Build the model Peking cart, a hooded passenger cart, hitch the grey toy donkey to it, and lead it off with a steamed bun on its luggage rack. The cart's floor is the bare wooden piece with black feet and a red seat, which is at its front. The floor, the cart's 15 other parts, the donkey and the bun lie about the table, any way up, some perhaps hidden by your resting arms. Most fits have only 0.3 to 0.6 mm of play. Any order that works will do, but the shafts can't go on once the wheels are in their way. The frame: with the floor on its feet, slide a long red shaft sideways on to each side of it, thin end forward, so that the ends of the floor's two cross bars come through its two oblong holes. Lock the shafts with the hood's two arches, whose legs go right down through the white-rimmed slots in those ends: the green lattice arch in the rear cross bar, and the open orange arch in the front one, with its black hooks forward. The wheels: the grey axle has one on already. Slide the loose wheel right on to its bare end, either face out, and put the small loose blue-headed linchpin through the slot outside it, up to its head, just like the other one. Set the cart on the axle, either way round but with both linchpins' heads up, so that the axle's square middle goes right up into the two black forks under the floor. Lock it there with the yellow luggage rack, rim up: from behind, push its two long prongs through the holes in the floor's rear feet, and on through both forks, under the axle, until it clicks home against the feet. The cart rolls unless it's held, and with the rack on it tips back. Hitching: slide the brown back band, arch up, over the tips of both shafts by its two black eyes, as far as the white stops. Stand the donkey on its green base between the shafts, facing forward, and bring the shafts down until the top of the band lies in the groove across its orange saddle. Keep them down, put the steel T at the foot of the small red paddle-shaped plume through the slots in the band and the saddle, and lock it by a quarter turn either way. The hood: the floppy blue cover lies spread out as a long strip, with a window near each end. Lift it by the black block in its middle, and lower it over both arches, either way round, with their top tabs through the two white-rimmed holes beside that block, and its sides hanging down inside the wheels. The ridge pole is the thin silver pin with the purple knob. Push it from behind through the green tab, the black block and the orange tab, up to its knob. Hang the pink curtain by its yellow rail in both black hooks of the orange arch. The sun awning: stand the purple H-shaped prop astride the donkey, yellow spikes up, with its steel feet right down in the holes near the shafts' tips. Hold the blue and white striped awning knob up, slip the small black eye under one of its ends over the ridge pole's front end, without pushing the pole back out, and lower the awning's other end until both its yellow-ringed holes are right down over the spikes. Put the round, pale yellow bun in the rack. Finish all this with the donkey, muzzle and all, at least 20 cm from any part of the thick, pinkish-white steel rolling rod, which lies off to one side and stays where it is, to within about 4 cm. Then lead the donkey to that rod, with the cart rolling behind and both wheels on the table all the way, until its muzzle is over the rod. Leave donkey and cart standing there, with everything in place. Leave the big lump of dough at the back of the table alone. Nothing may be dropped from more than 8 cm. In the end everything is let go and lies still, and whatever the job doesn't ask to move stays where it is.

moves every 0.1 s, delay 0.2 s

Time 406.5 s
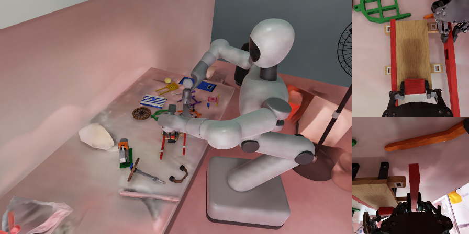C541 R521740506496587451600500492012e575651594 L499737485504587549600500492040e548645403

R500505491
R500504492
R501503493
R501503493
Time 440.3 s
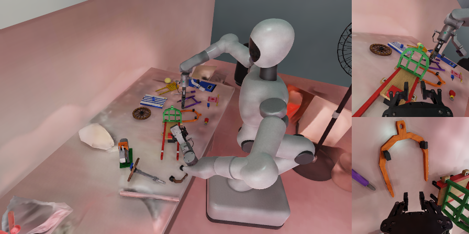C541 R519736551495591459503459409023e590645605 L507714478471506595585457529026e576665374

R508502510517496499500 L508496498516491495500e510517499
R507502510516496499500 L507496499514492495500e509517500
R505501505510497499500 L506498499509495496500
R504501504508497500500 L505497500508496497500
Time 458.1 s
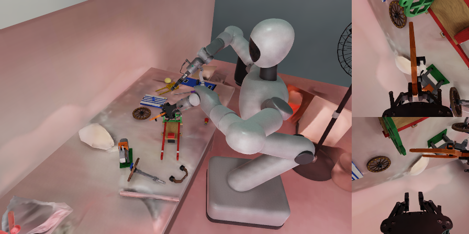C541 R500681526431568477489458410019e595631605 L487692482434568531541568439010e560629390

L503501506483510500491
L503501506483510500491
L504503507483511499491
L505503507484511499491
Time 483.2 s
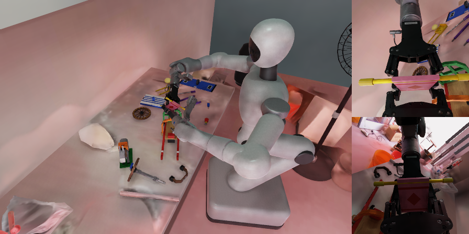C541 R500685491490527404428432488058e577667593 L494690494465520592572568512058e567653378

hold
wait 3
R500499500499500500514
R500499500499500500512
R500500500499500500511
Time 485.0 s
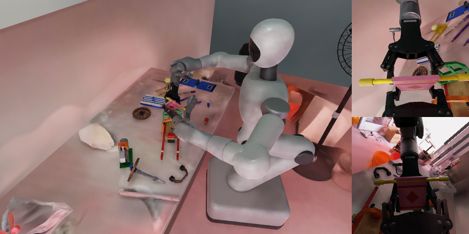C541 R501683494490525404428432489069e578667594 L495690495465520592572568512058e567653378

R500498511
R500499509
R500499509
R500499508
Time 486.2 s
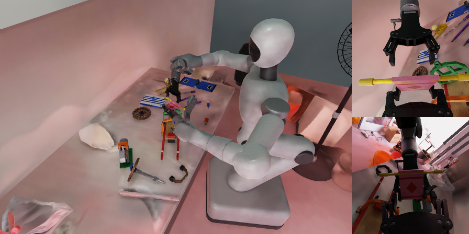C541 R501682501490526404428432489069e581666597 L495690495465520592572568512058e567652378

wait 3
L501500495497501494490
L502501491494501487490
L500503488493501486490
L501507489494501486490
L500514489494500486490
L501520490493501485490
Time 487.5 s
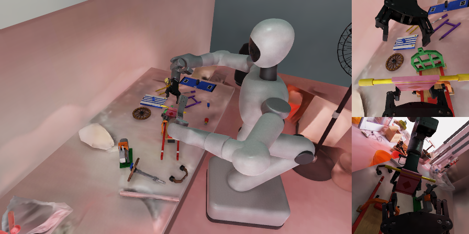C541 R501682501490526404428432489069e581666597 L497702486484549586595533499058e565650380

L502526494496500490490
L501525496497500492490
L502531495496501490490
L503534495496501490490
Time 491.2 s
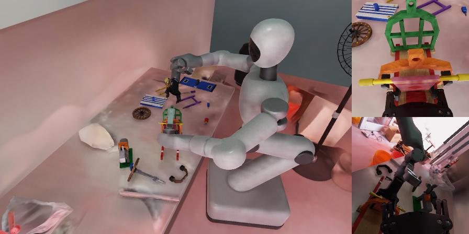C541 R501682501490526404428432489069e581666597 L499735492503561579600501495058e553662395

L501503499
hold
hold
hold
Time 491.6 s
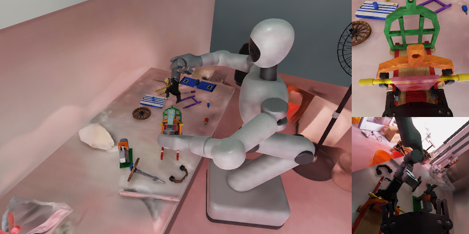C541 R501682501490526404428432489069e581666597 L499736491503562579600500495058e553663395

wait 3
L500501500500500501514
L500501500500500501509
L501501500500500500508
hold
hold
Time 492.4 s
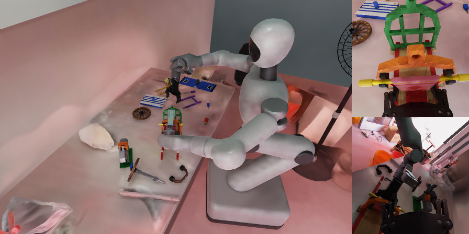C541 R501682501490526404428432489069e581666597 L498736491503562579600501495066e553663395

hold
L501498499
L501497497
L500495495
L499493494
L499490491
L499489489
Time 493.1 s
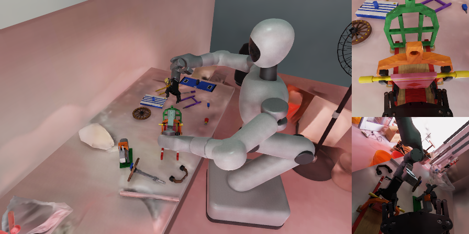C541 R501682501490526404428432489069e581666597 L499735489503562579600501495066e554662393

L499487487
L499486486
L499491491
L499496498
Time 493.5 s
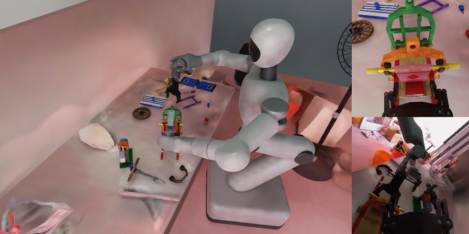C541 R501682501490526404428432489069e581666597 L499731484503562579600501495066e556660391

L500498501
L500498501
L500498501
L500498501
L500498501
L500498501
L499498501
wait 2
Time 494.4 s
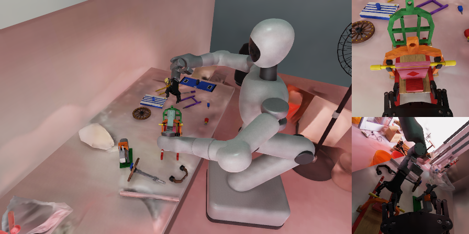C541 R501682501490526404428432489069e581666598 L499730483503561579600501495066e556659390

hold
R492501508498507498471 L496500492497506504461
R484503516495514496471 L492500483493511508461
R482508521494516494480 L488500478492513511473
R483510520493515493500 L488500479492513511491
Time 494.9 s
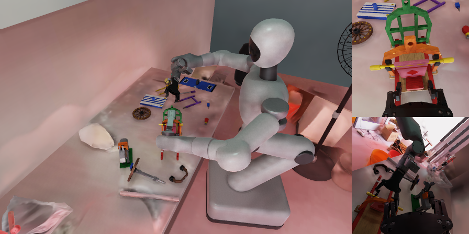C541 R497682505481523404426433499045e584666599 L497730480506565576599506487036e555658391

R482512520493515493500 L488501479492513510500
R482515520494515493500 L488501479492513510500
R482517521494515493500 L488501478492513511500
R483517520495515492500 L489501479492514511500
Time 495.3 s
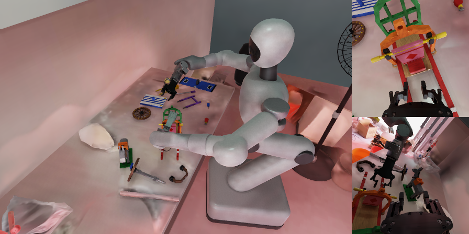C541 R489686513462516409422441522041e589669602 L493730471509574566592519466027e553655394

R483519520495515491500 L489500479492514510500
R483520520495515491500e509511501 L489501479492513510500
R483523520495515491500e508512500 L489501478492513510500
R483523519495515491500 L490501478492513510500
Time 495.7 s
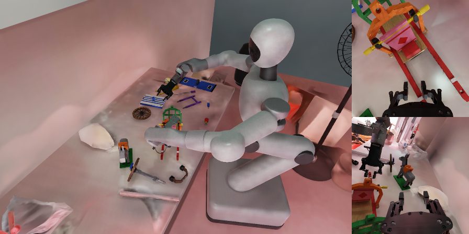C541 R481693522444515419424452544041e593671604 L489731463509583556580527446027e551653397

R483524519496514490500 L489500479492513510500
R483525520496514490500 L489500479493514510500
R489515512497508494500 L493500488496508506500
R490517510498508493500 L493500488496507506500
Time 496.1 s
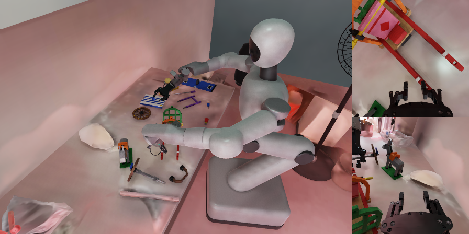C541 R473702531430519431430466562041e595674604 L485731454507589544562531428027e550651399

R485522515497511491500 L492501483494511509500
R490518511498508494500 L494500488495508506500e499490503
R490518511498508493500 L494500487495507506500e499491502
R485523515497511491500 L491500483493511508500
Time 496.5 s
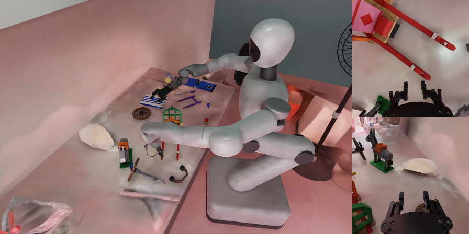C541 R469709536424524439435474571041e594676602 L482731449503592538551531420027e550649399

R489519511498508493500e497511493 L495500487496508506500
R490521511498507493500e496511492 L494500487496508506500
R486525515497510490500 L493501483494511507500
R489522512498508492500 L494500487496508506500
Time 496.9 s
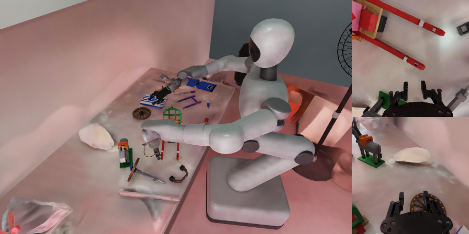C541 R464716542420530448442483580041e592679600 L479731443498595531537529412027e550647399

R489521510499507493500 L494500487496507506500
R486526514499509491500 L494500485495510507500
R488523512498508492500 L495499489496509506500
R488523511498508492500 L495499489496508506500
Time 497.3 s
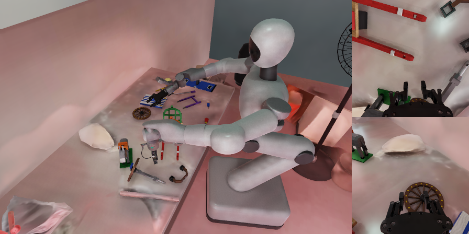C541 R459727548419540458451492587041e589681597 L476731437492597524522525406027e551646398

R487528514499509491500 L494500487495509507500
R487527512499508491500 L494500487495509506500
R493514506499504495500 L493500486495511507500
R497503501e499506495 L492500483494513509500
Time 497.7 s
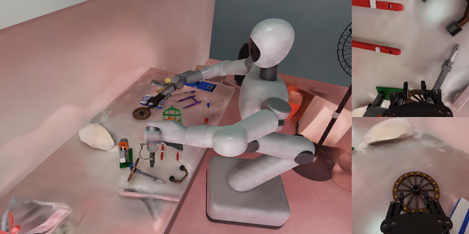C541 R454738554420549466461499592041e585684593 L473731431485597518508519402027e552646395

Re501505497 L497502489497508505500
R501502498 L498502491497507504500
R501502498 L496501488495508506500
R501501499 L497501488496508505500
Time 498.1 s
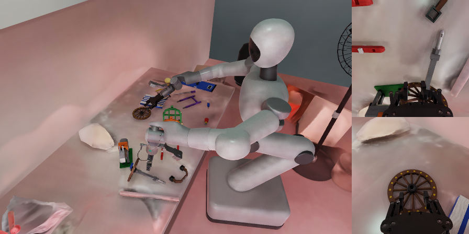C541 R453738554420550467461499592041e584685591 L469731425477596514492512401027e554647392

L498501494498505503500
L499501495499504502500e501492499
L498501495498504503500e501490500
L497500491496504503500
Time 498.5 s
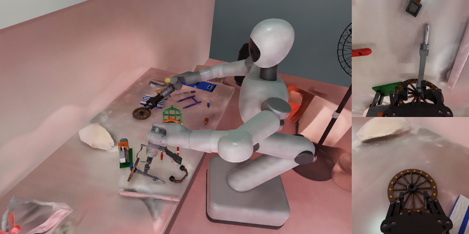C541 R453738554420550467461499592041e584685591 L468731422473595513483508402027e555646391

L498501494497504503500
L499501494498504503500
L499501494498504502500
L499501495498503502500
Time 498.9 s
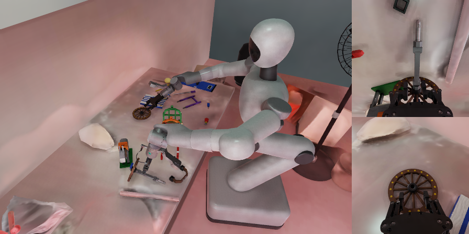C541 R454738554420550467461500592041e584685591 L466731419469594510477503403027e556644390

L500501497
L502501498e500494501
L501501499e499495502
hold
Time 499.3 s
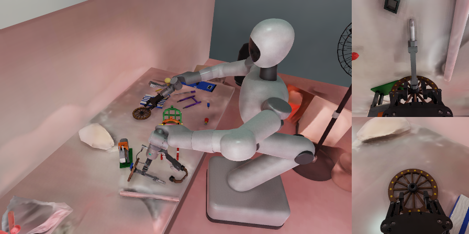C541 R454738554420550467461500592041e584685591 L466731418467594510475501403027e557644389

hold
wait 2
L498510501
L495518502
L497516501
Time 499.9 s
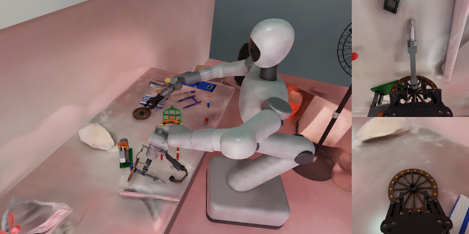C541 R454738554420550467461500592041e584685591 L465732418467594510474501403027e556643390

L498513499
L496512499
L497513500
L498510500
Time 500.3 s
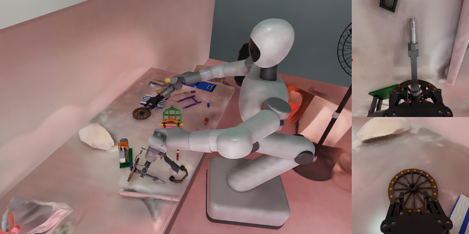C541 R454738554420550467461500592041e584685591 L463737419467594510474501403027e554646392

L499507500
L498506499
L498507499
L499505499
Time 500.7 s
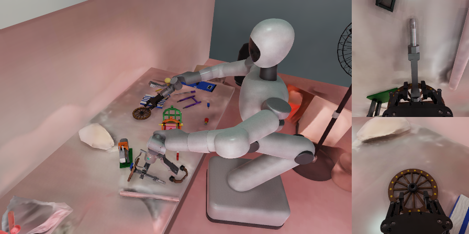C541 R454738554420550467461500592041e584685591 L463740419467594510474501403027e553647394

L499505500e497498505
L498506500e496499506
L498504499
L499502499
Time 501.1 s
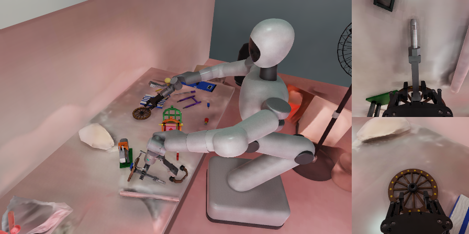C541 R454738554420550467461500592041e584685591 L462742420467594509474501403027e552648395

hold
L500501499500500500473
L500501499500500500473
L500501499500500500484
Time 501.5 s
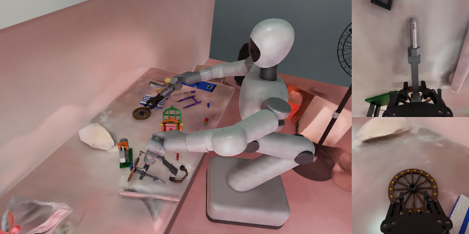C541 R454738554420550467461500592041e584685591 L462743420467594510474501403016e552648396

L500500499500500500489
L500500499500500500489
L500500499500500500489
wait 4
R492506496
R486511494
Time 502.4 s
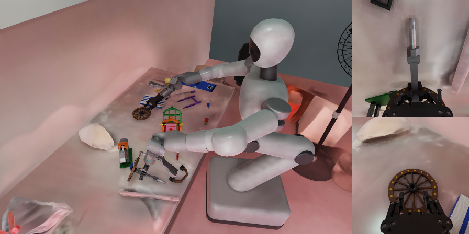C541 R454738554420550467461500592041e583685590 L462743419467594510474501403012e552648396

R489508493
R490506496
R489506496
R490505494
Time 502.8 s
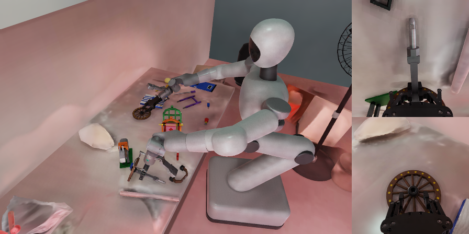C541 R449742552420550467462500592041e580686585 L462743419467594510474501403012e552648396

R492504496
R495503497
R495502497
R495502497
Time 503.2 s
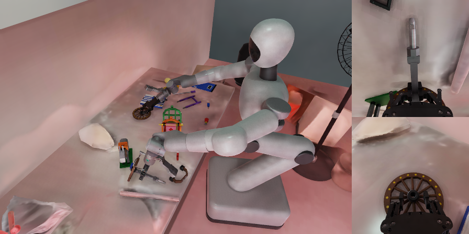C541 R446744551420550467462500592041e576686582 L462743419467594510474501403012e552648396

R496501498
R496502498
R494502497
R495502497
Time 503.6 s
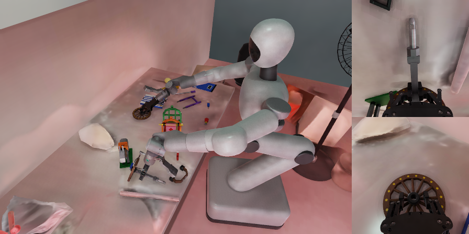C541 R445745550420550467462500592041e575686579 L462743419467594510474501403012e552648396

R498501498
hold
R500499499500499501460
R500499499500499501460
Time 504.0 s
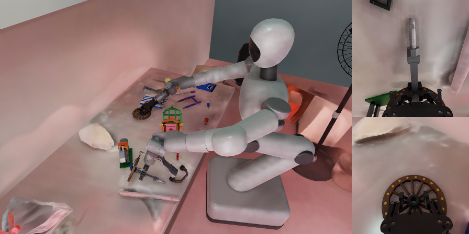C541 R444746550420550467462500592041e574686578 L462743419467594510474501403012e552648396

R500501500501500500472
R500501501501500500475
R500501500500500500475
R500501500500500500475
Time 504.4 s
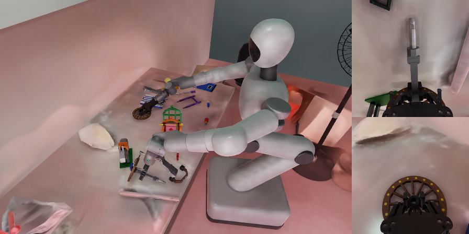C541 R443745549420549467461500592026e574686579 L462743419467594510474501403012e552647396

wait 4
R506481494499496502490 L502487507506497499490
R512461487498492503490 L504473514512493498490
R514456484497490505490 L501475517513493499490
R514462482497490507490 L500485516512494499490
R515469483497491507490 L502493514511495498490
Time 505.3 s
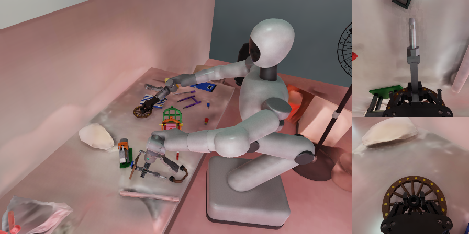C541 R447735545421546458453500588026e577685584 L463736423468593519481514403012e553646393

R517473482497490506490 L502494513511494498490
R517472481498489506490 L502494513511493497490
R516474483498490506490 L502494512510494498490
R516474482498490507490e509503506 L502494513510494498490
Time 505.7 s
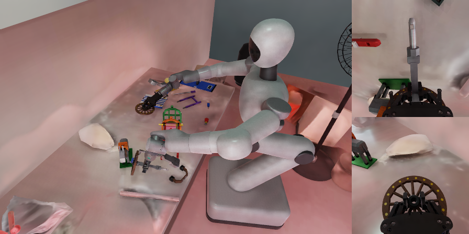C541 R454723537425537446441499581026e582683590 L465734429470590531491529405012e555647391

R518474480498489508490e508504505 L503494514511493497490
R516477482497490507490 L502495514510494497490
R516478483498490507490 L502495513510494497490
R518477481498489507490 L503494514511493496490
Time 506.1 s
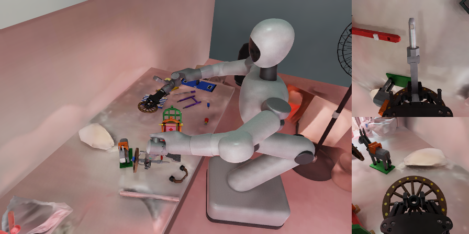C541 R461714529431528434430495571026e585683593 L466732434471586541501543410012e556648390

R516479483499490506490 L502494511509494496490
R516480483499491507490 L502494513510494496490
R518476480499489509490 L502493515511493495490
R516481483499491508490 L502495511509494496490
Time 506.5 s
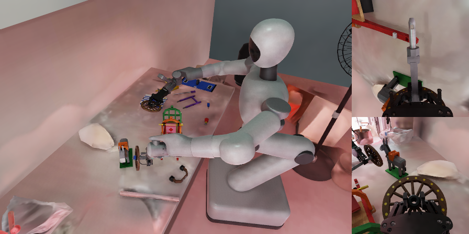C541 R468706522438521424421489561026e586682594 L468729439472582551512555418012e557649389

R515482483500491508490 L502495512509494496490
R519480479500489509490 L503494514511493495490
R515482483500491508490 L502495512508495496490
R516483482500490508490 L502495512509494495490
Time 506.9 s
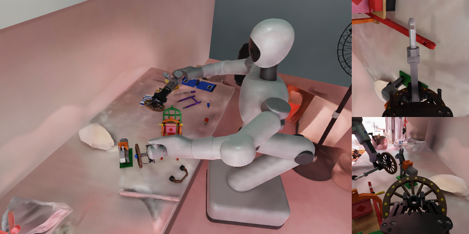C541 R475699514448514415415480549026e586682594 L469727444472576559524565428012e557650388

R520482478500489510490e497505495 L503492516511493493490
R515485482500492508490e498505495 L503495512508495495490
R516486482500491508490 L502495512509495495490
R520484478501489510490 L503493516512493493490
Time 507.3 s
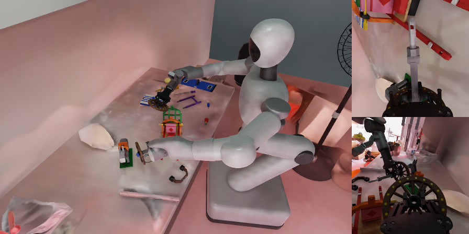C541 R482693507458509409412470538026e585683593 L470725448473570566535571439012e558651387

R515486482500492508490 L502495511508495495490
R516488482501492508490 L503495512508496494490
R521488478502489511490 L504493516512494492490
R516489482501491508490 L502496512508496495490
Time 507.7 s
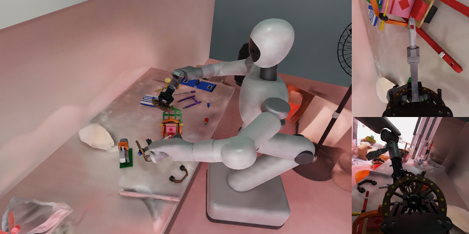C541 R488689500469506405412459526026e584683592 L471723453474563573546575452012e558653387

R516492481501492509490 L503496512508496494490
R520492476502490512490 L503492517512494492490
R520496470502488513490 L505493518513494491490
R513501472502490511490 L505494515511495492490
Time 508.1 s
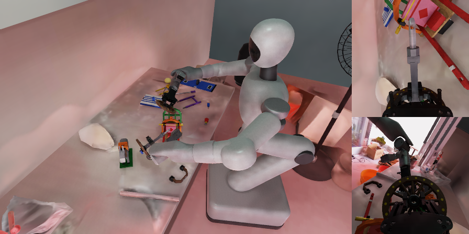C541 R496685491482504402417446513026e581683589 L472720459474554580557575468012e558654387

R509504477502493508490 L503495512509497494490
R505501488501496505490e495506490 L502497507505499497490
R501499496e499505495 L502496509506498496490
R499498500 L502493513509497494490
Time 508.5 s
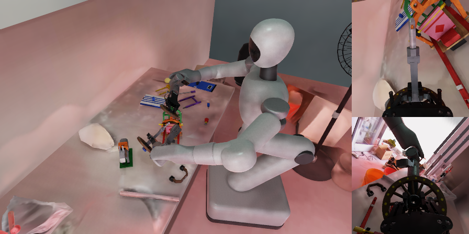C541 R500686482492506400423436503026e577684585 L474719463474547585565573480012e559656386

L504495513509497494490
L503497509505498496490
L502497508505499497490
L501495507505499497490e501508500
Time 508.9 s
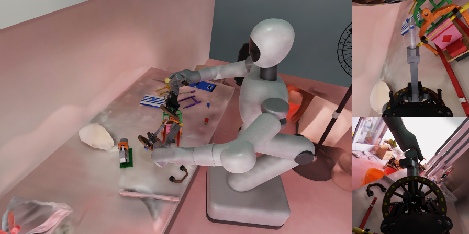C541 R500686482492505400423436503026e577685584 L475717467474540588571570490012e559658387

L501497508505499497490
L501495508506498497490
L502496508506498496490
L502496508505498497490
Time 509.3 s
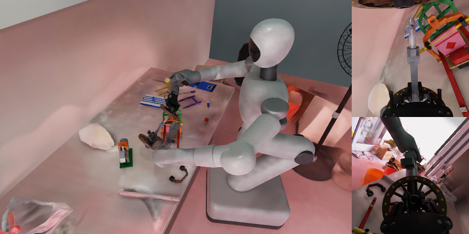C541 R500686482492505400423436503026e577685584 L475716469474535590574567496012e559660386

L501498504503499498490
L500498503
L499498501
L499498502
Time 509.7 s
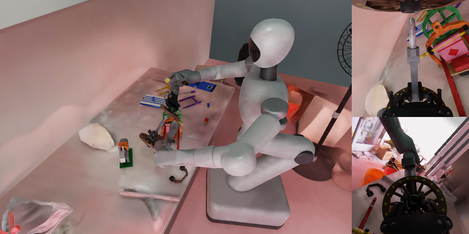C541 R500686482492505400423436503026e577685584 L476715471473532591576565500012e559661386

L500498502
L500498502
L500498502
L500498502
L500498502
L500498502
L500498502
L500499502
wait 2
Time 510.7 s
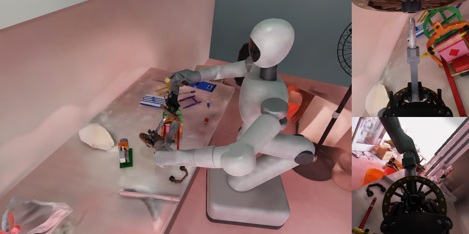C541 R500686482492505400423436503026e577685584 L476715471473531591576565500012e559661386

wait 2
R499500500
R499500499501500499490
R498501499
R498502498
R498503498
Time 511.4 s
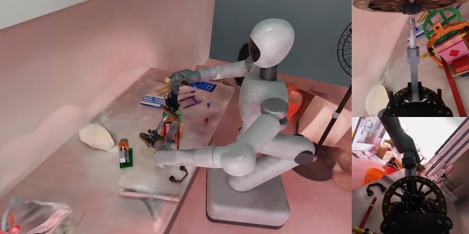C541 R500686482492506401423436502026e577685584 L476715471473531591576565500012e559661386

R498503498
R498504498
R498504497
R496506496
